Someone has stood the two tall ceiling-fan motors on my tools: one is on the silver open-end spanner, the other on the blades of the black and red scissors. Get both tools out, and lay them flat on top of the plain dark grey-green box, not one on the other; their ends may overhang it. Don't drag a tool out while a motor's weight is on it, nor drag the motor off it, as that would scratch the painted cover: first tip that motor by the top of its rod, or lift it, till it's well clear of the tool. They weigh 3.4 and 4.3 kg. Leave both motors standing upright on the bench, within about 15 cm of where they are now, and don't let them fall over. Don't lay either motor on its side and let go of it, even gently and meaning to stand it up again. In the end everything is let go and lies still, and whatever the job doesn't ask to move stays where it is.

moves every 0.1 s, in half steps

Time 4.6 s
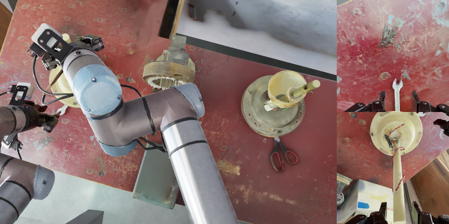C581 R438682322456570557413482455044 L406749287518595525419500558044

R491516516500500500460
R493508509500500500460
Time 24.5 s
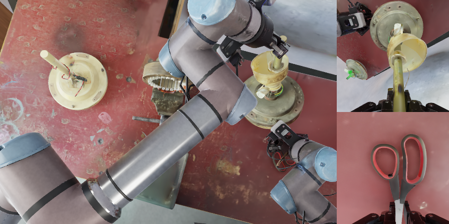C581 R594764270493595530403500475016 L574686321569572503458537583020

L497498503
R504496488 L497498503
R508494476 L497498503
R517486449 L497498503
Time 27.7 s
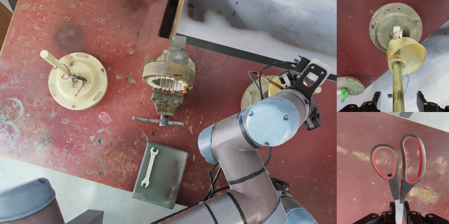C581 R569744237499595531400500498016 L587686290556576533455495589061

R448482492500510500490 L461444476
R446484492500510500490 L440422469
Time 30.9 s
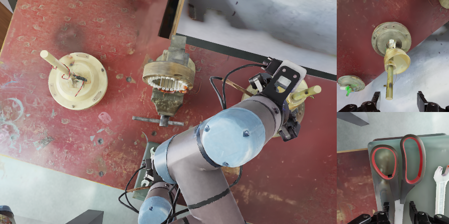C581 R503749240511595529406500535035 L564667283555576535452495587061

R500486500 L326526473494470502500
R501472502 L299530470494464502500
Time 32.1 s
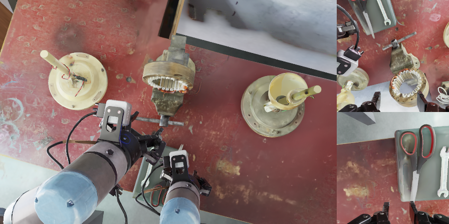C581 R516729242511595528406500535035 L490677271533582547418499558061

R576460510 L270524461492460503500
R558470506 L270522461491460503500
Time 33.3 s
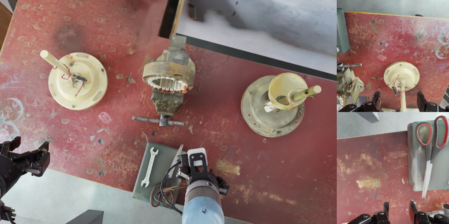C581 R526724243511595529406500535035 L423682260510587549402500520061

L488502496
L493502498
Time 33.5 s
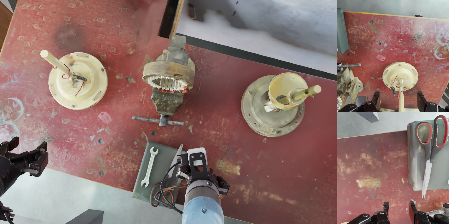C581 R526723243511595529406500535035 L421682260510587549402500519061

hold
hold
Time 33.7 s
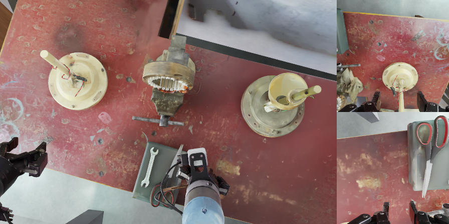C581 R526723243511595529406500535035 L421682259509587549402500519061

hold
hold
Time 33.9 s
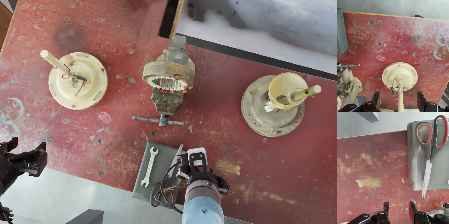C581 R526723243511595529406500535035 L421682259509587549402500519061

hold
hold
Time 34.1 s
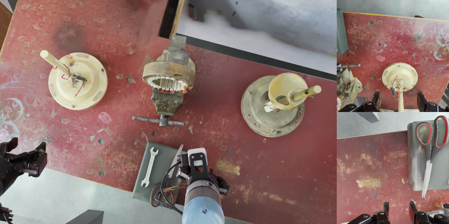C581 R526723243511595529406500535035 L421682259509587549402500519061

hold
hold
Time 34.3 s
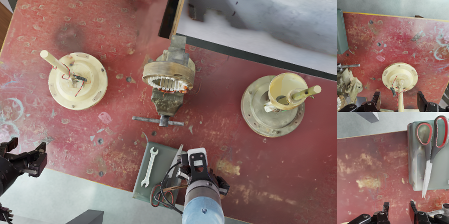C581 R526723243511595529406500535035 L421682259509587549402500519061

hold
hold
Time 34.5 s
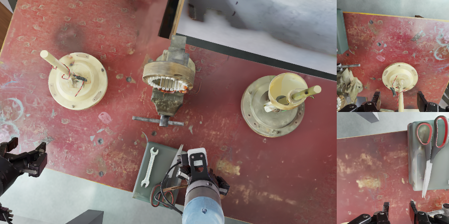C581 R526723243511595529406500535035 L421682259509587549402500519061

hold
hold
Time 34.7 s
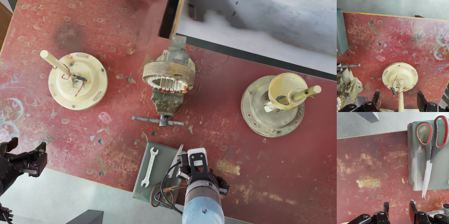C581 R526723243511595529406500535035 L421682259509587549402500519061

hold
hold
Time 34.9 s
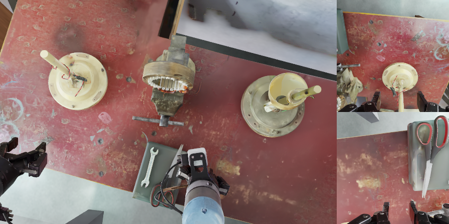C581 R526723243511595529406500535035 L421682259509587549402500519061

done
